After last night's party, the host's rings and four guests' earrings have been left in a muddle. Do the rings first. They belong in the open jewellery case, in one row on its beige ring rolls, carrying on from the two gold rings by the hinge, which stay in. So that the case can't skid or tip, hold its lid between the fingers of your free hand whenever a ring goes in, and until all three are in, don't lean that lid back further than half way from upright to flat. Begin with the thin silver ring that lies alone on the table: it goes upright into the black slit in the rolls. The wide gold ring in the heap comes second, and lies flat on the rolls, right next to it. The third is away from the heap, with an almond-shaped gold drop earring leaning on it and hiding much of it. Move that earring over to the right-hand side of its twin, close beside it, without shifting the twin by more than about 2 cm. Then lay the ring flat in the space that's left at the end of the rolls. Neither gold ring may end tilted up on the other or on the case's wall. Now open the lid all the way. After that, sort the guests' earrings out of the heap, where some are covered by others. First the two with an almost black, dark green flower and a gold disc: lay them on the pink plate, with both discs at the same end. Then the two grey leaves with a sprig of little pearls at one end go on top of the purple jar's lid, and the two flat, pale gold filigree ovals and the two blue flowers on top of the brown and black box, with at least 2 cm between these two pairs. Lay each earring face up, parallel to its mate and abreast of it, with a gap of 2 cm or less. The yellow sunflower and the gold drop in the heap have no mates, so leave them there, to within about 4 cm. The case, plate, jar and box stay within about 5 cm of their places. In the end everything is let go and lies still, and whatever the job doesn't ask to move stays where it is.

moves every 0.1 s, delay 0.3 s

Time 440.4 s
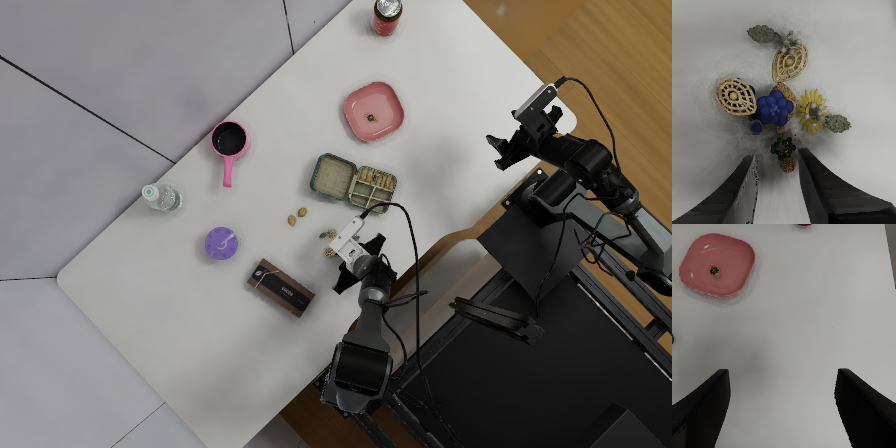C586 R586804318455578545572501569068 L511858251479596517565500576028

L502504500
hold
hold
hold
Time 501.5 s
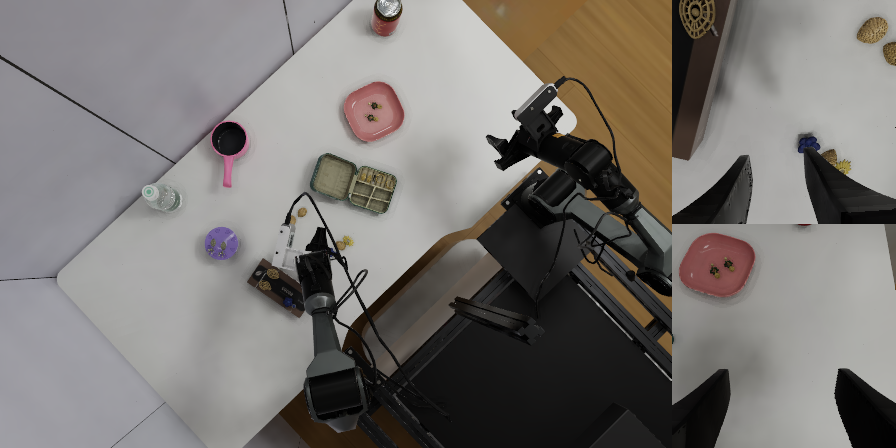C586 R586804318455578545572501569068 L497846250500600500506500600037

L507516509
L504508506
L502502504
L501500502
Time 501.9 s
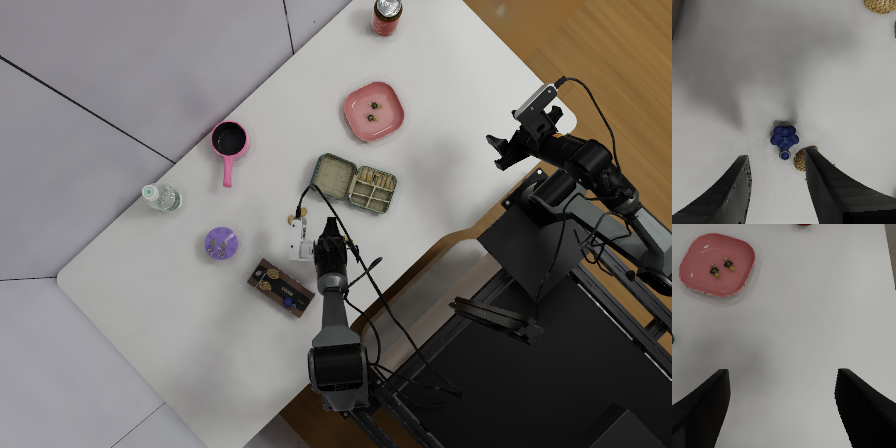C586 R586804318455578545572501569068 L500853253500600499501501600037

hold
L501499502
hold
hold
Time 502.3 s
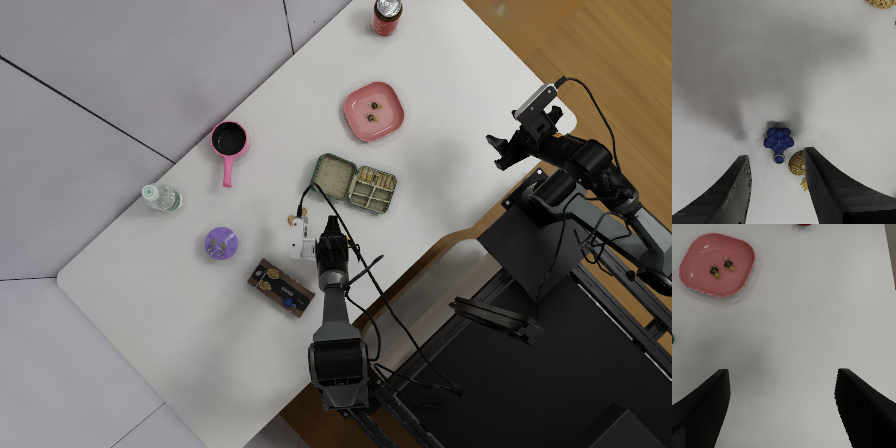C586 R586804318455578545572501569068 L501853254500600500501500600037

hold
hold
hold
hold
hold
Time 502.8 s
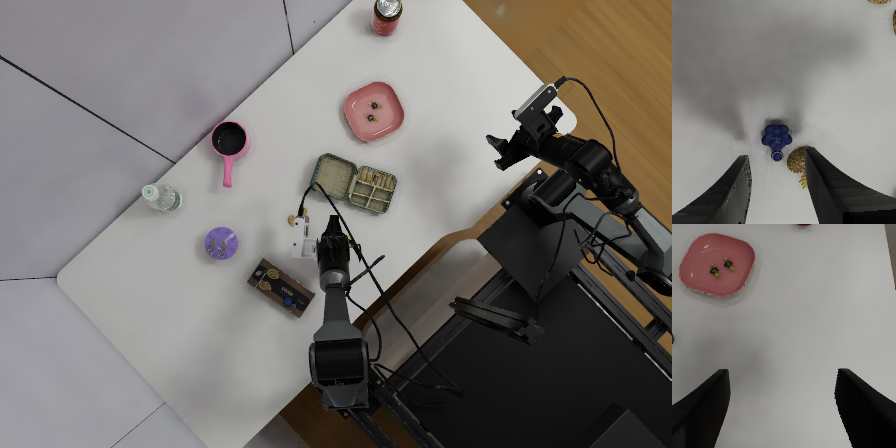C586 R586804318455578545572501569068 L501853254500600500502500600037

hold
L497505499500498500500
L494510499500497500500
L494513499500497500500
L496514497
L497514495
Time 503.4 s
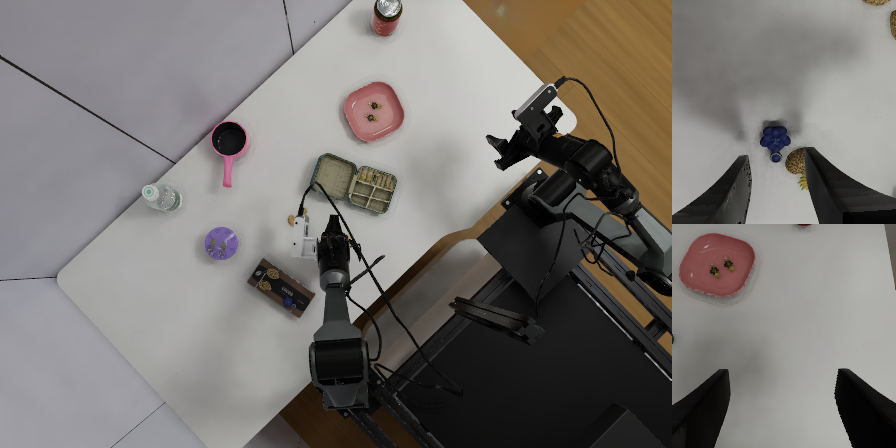C586 R586804318455578545572501569068 L501854254500600500502500600037

L498513495
L498509495
L498506495
L498503495
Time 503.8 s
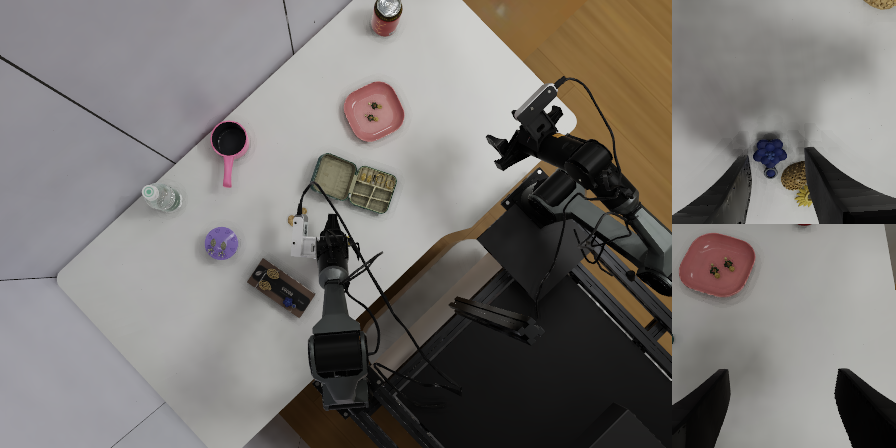C586 R586804318455578545572501569068 L500858255500600501501499600037

L498503494
L498503494
L498503494
L499502496
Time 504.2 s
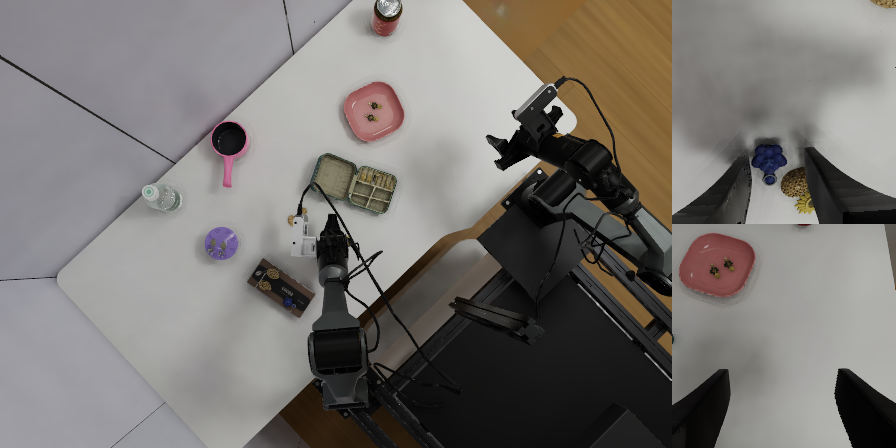C586 R586804318455578545572501569068 L500859255500600501501499600037

L499501498
hold
hold
hold
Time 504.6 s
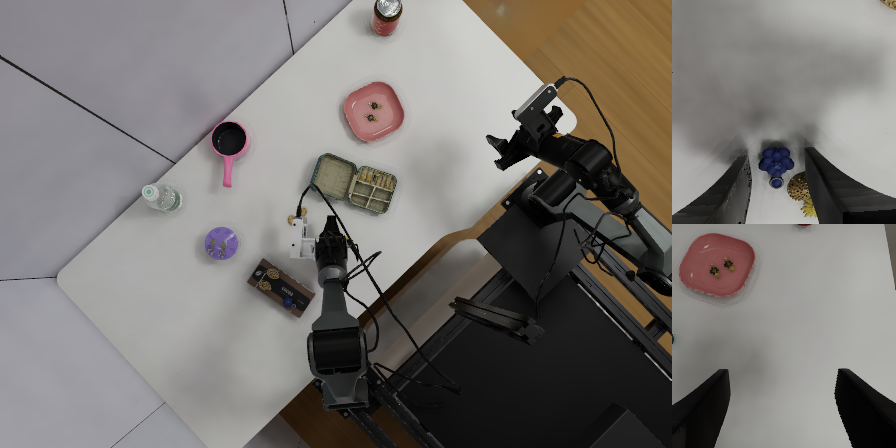C586 R586804318455578545572501569068 L500859254500600500500500600037

hold
L501500500500500500475
L500500500500500500475
L500500500500500500487
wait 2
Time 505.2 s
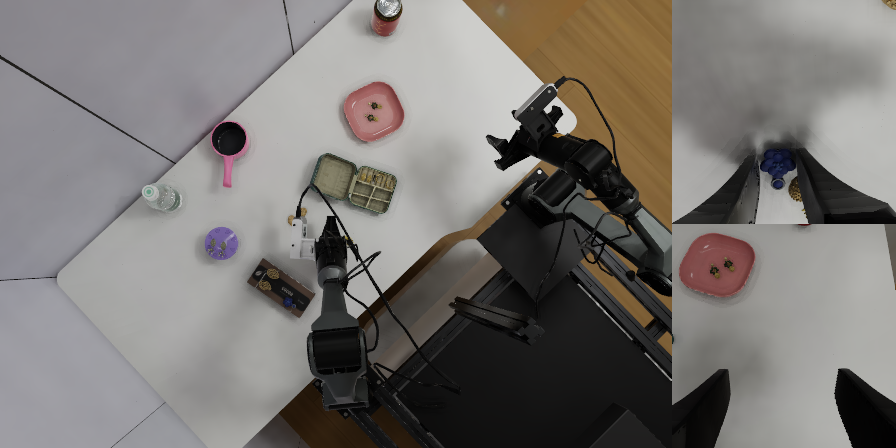C586 R586804318455578545572501569068 L500859254500600500500500600017

hold
L501490501501500500506
L501480502
L500466501
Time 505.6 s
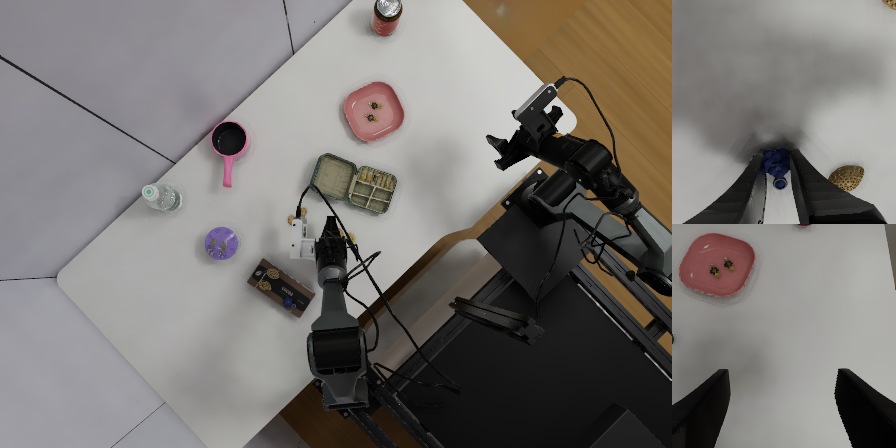C586 R586804318455578545572501569068 L500859254500600500500500600017

L500454501
L493454496501504500500
L486459490501509500500
L472473475500522500500
L462484464499533501500
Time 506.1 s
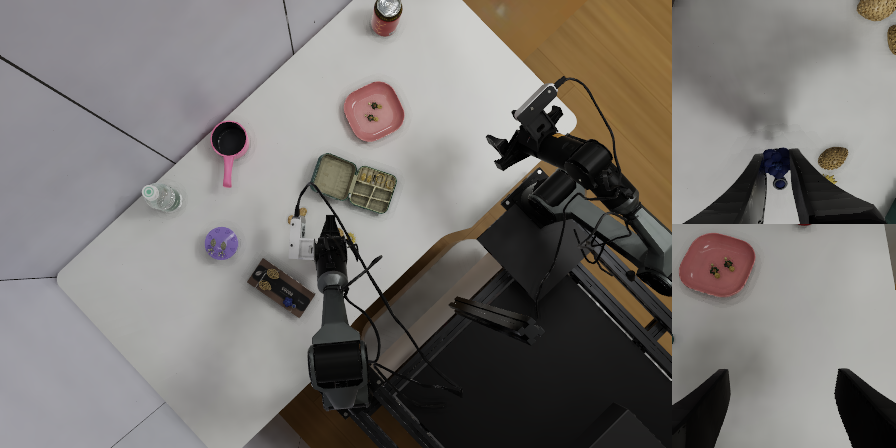C586 R586804318455578545572501569068 L498847253499600501502499600017

L462493456499536501500
L468497454498535500500
L476500463499529500500
L482502472500525500500
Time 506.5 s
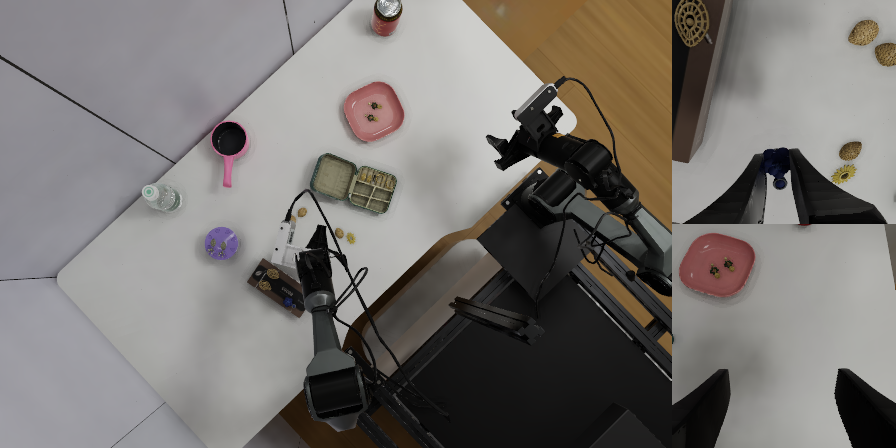C586 R586804318455578545572501569068 L486843242499600500533500595017

L489505484501515500500
L494506494502508500500
L497503500503503500500
L499500503
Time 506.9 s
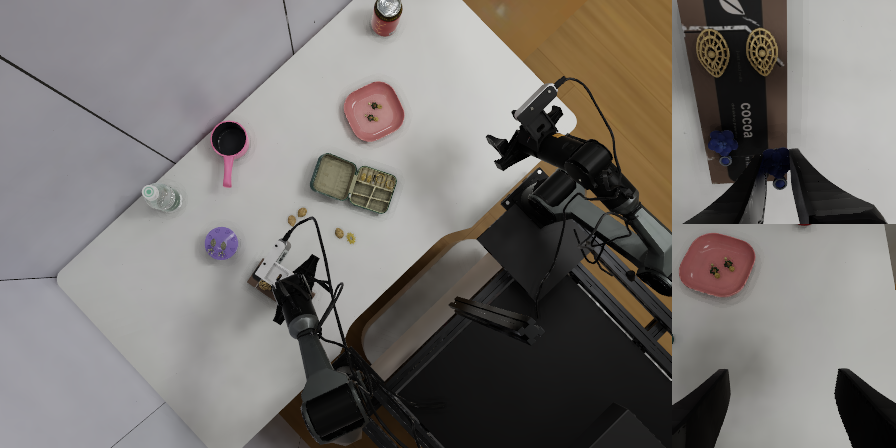C586 R586804318455578545572501569068 L481844232500600497554502584017

L500499503
L501499503
L501499502
L501499502
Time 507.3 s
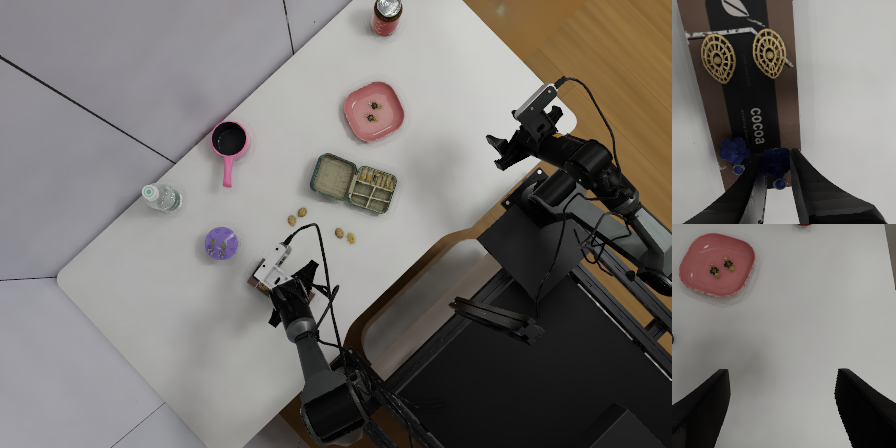C586 R586804318455578545572501569068 L480845231499600499556501583017

L501499502
L501499502
hold
hold
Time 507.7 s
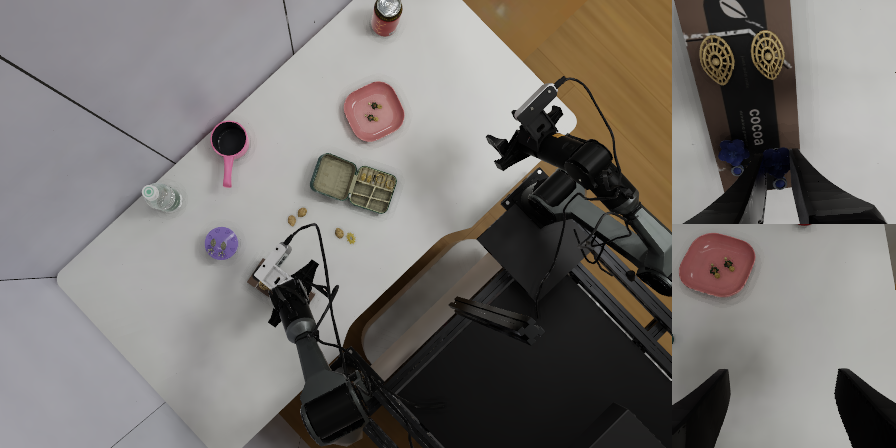C586 R586804318455578545572501569068 L480846231500600499556501583017

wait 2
L500504499500502500500
L500510497500503500500
L500513497
L501515497
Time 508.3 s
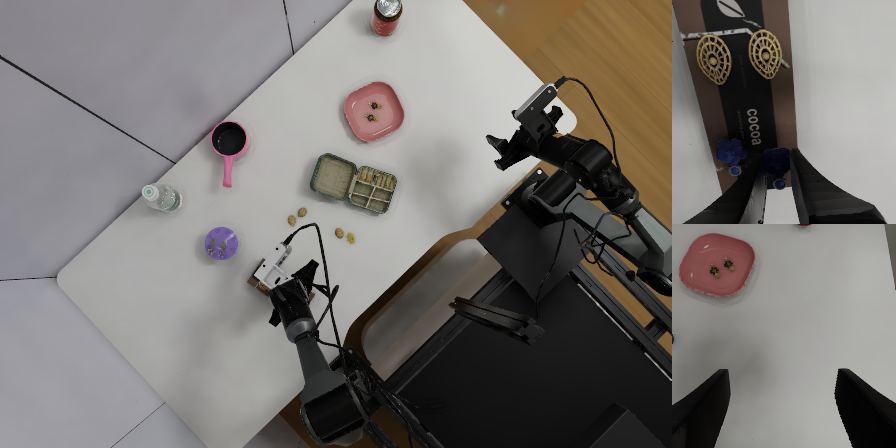C586 R586804318455578545572501569068 L480846232500600500557500583017

L501511498
L501507498
L500504498
L501504498
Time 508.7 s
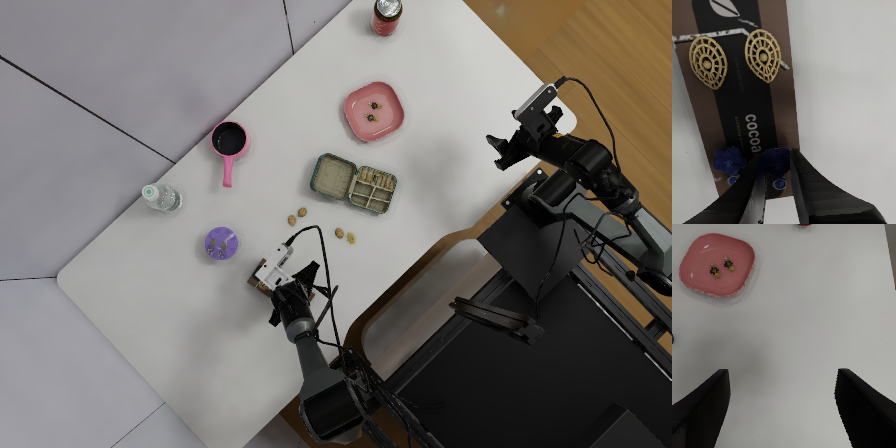C586 R586804318455578545572501569068 L480849231499600501558499581017

L501504498
L501503498
hold
hold
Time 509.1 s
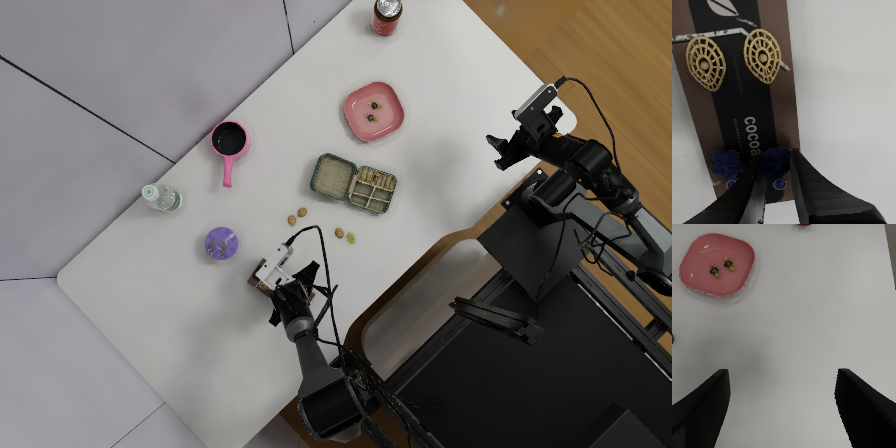C586 R586804318455578545572501569068 L480849231500600501558500581017

hold
L500500500500500501514
L500500500500500501508
hold
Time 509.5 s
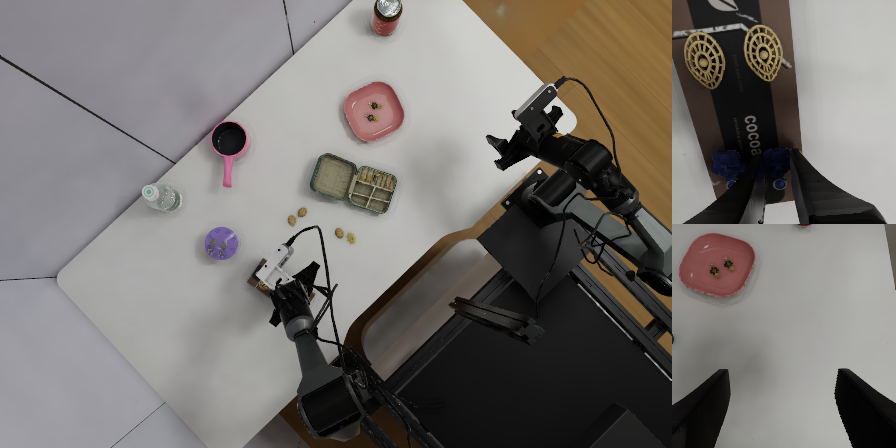C586 R586804318455578545572501569068 L481850231500600500558500581019

hold
hold
hold
hold
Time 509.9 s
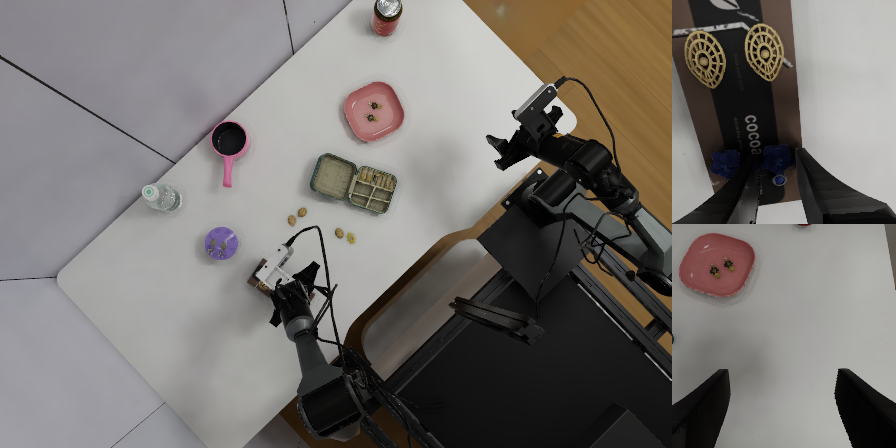C586 R586804318455578545572501569068 L481850231500600500558500582025

hold
hold
hold
hold
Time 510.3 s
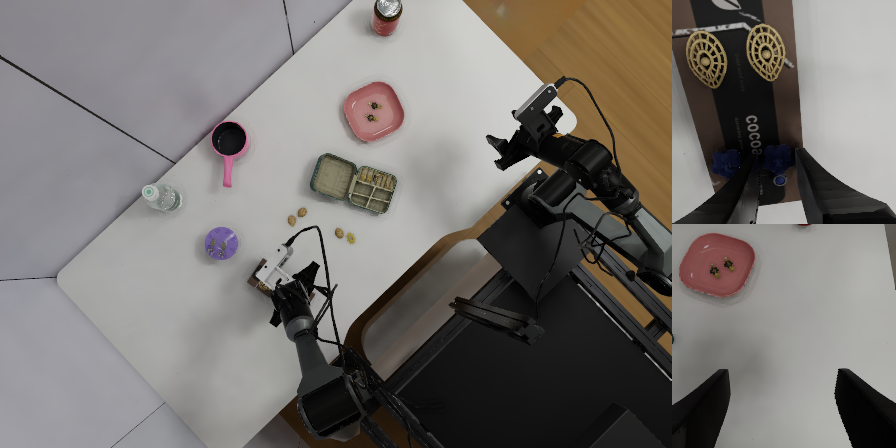C586 R586804318455578545572501569068 L480850231500600500558500582025

L500487500
L501474500
L500454498
L499441496
L494432487510503506515
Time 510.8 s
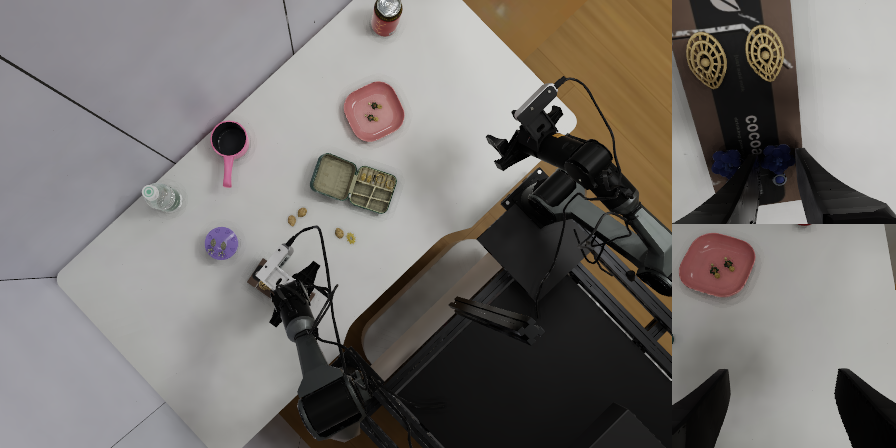C586 R586804318455578545572501569068 L480848231499600501558500582025

L490429479521507513515
L490434469527510521523
L493442463527510526516
L498455464522509526519
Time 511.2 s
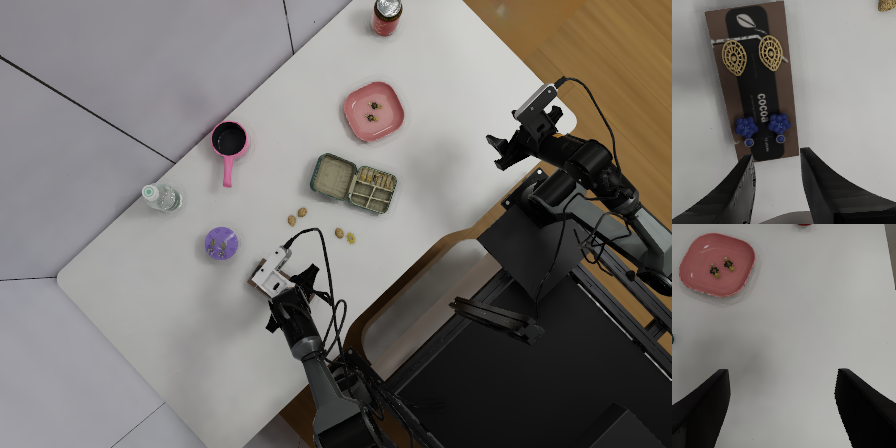C586 R586804318455578545572501569068 L478824227489598516561494579043

L500463469519507526512
L501474479513505521510
L501481487510504516505
L500489494506502509500
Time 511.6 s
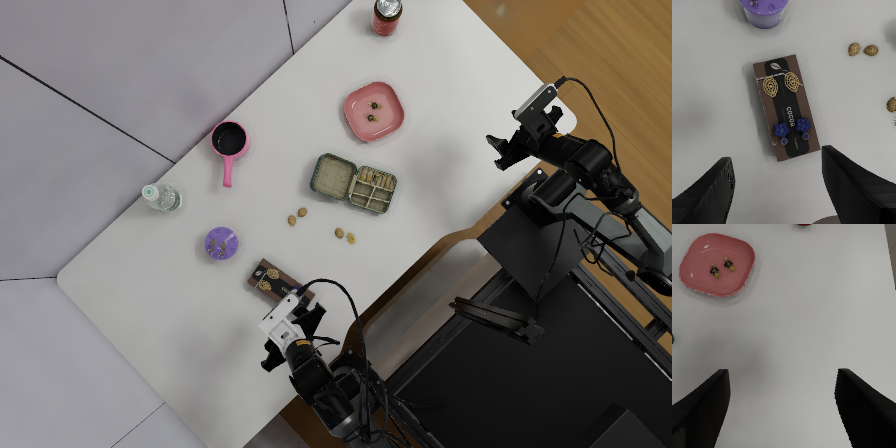C586 R586804318455578545572501569068 L476811216467586538569495572065

L499494498503501505500
L501496502502501502500
L501496503
L500496502
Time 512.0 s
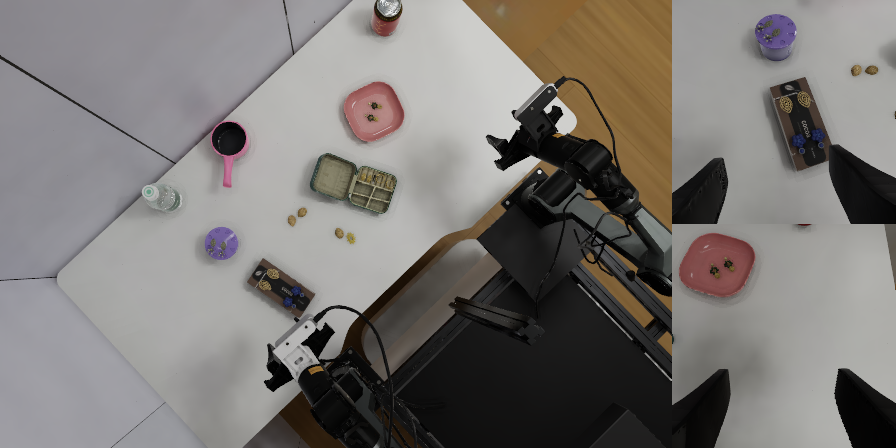C586 R586804318455578545572501569068 L477807212457578546572499569069

L499496501
L499497501
L499497501
L499498500
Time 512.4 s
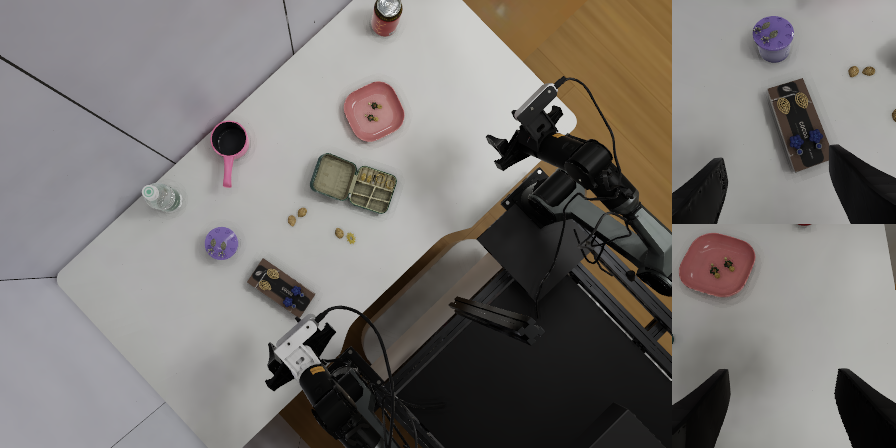C586 R586804318455578545572501569068 L477807213457577547572499569069

hold
hold
L501499501
L501499502
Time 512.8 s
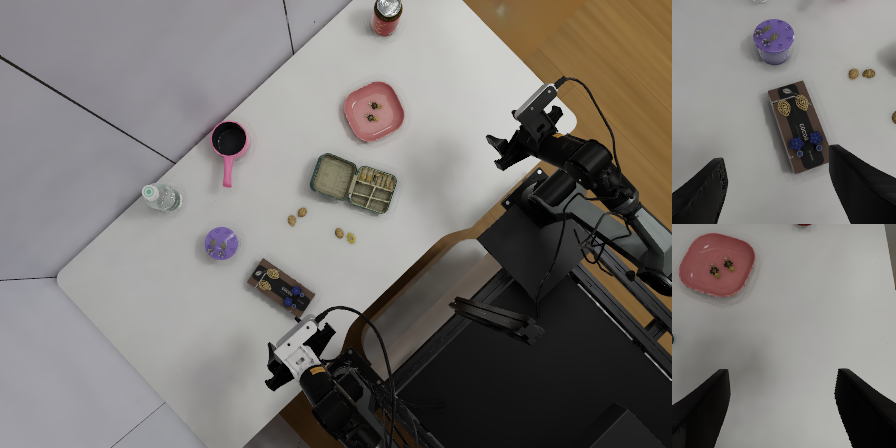C586 R586804318455578545572501569068 L477806212456577546572500569069

L501499502
hold
hold
hold
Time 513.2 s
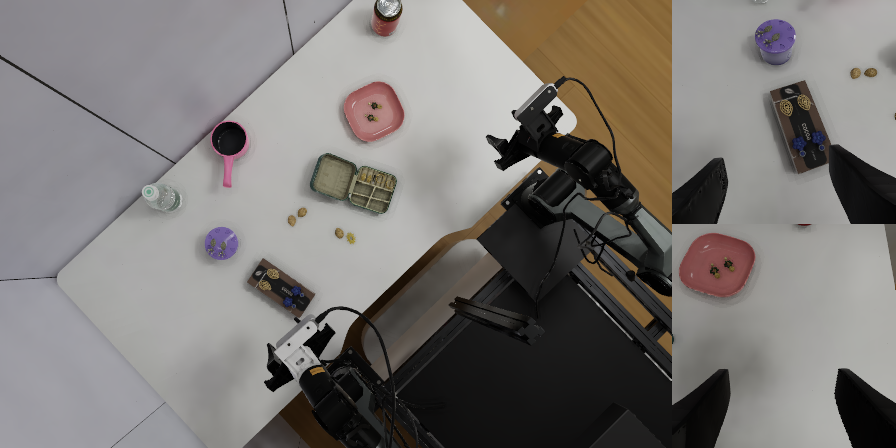C586 R586804318455578545572501569068 L477806213456577547572500569069

hold
hold
hold
hold
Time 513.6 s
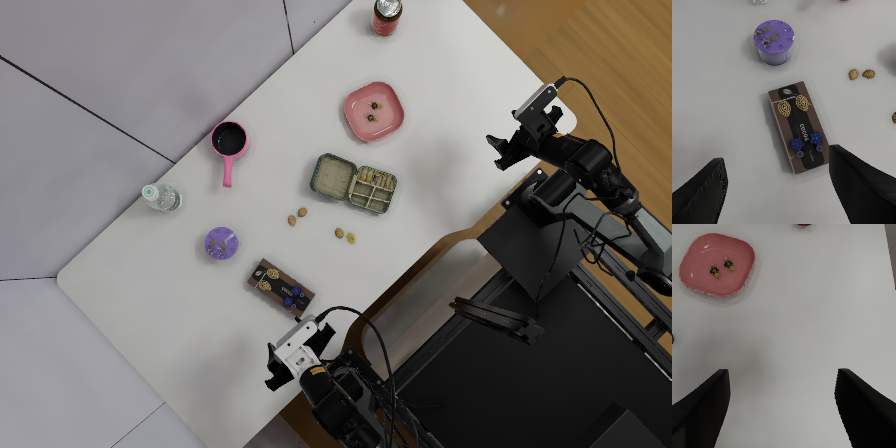C586 R586804318455578545572501569068 L477806213456577547572499569069

hold
hold
hold
hold
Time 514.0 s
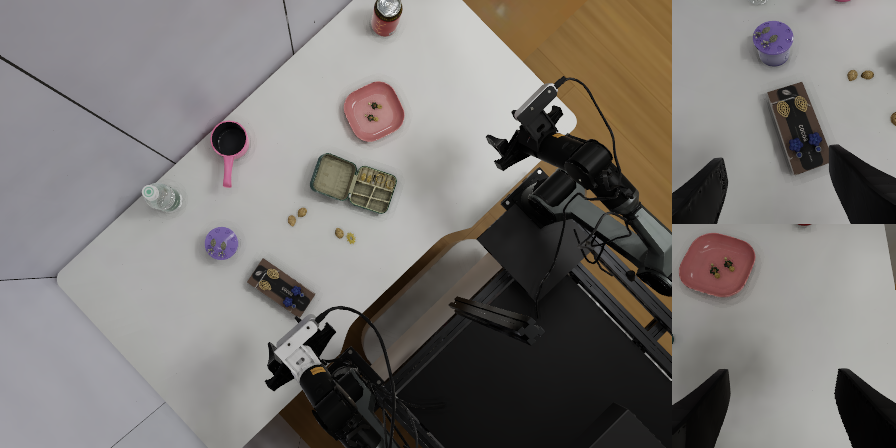C586 R586804318455578545572501569068 L477806213456577547572498569069

hold
hold
hold
hold
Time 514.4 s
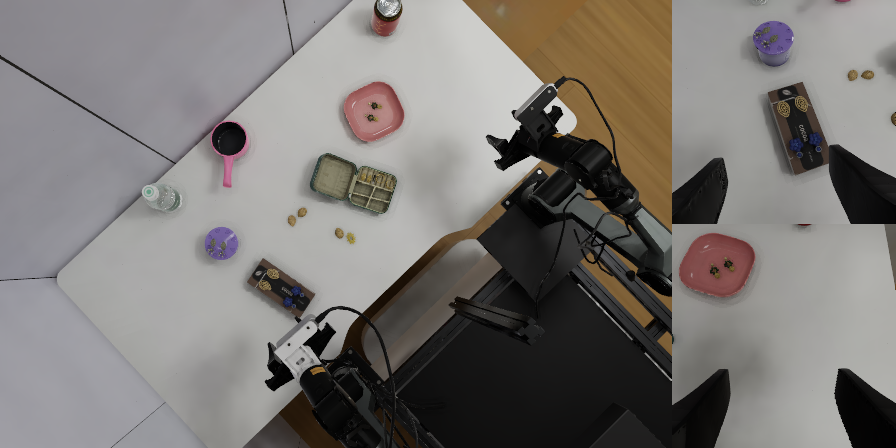C586 R586804318455578545572501569068 L477806213456577547572499569069

done
